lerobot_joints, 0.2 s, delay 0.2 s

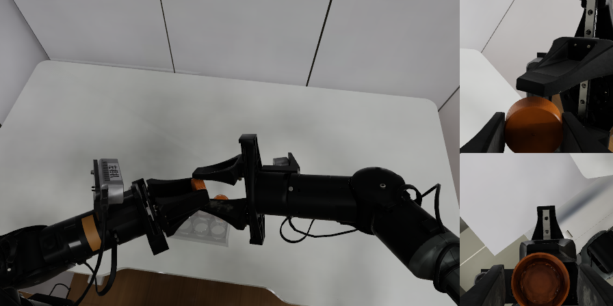R joints 27 76 -48 87 54 15, 201 10 313, 5 96 -26, -57 -18 -80, 46. L joints -50 62 -23 11 -31 -42, 196 24 312, 54 -84 -6, -68 -47 57, 33. Camera 19 -49 749, 49 6 -87, 13 -99 0
{"right_j1.pos": 27.5, "right_j2.pos": 76.3, "right_j3.pos": -47.8, "right_j4.pos": 87.0, "right_j5.pos": 53.9, "right_j6.pos": 14.5, "right_grip.pos": 46, "left_j1.pos": -49.6, "left_j2.pos": 61.9, "left_j3.pos": -22.6, "left_j4.pos": 10.7, "left_j5.pos": -31.1, "left_j6.pos": -41.9, "left_grip.pos": 33}

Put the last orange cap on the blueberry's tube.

{"right_j1.pos": 24.2, "right_j2.pos": 69.2, "right_j3.pos": -45.6, "right_j4.pos": 75.9, "right_j5.pos": 57.9, "right_j6.pos": 14.2, "right_grip.pos": 46, "left_j1.pos": -44.6, "left_j2.pos": 61.9, "left_j3.pos": -23.8, "left_j4.pos": 10.7, "left_j5.pos": -13.7, "left_j6.pos": -32.7, "left_grip.pos": 28}
